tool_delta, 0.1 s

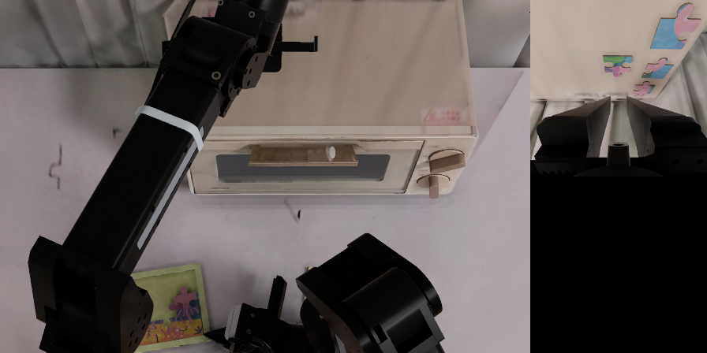R -66 1100 262, -92 34 19, -21 0 -98, 0. L -28 866 565, 0 78 62, -100 0 1, 19. Camera 1112, 0 91 41, 100 0 0

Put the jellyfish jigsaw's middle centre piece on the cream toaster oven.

R500500500 L497501500499498499501
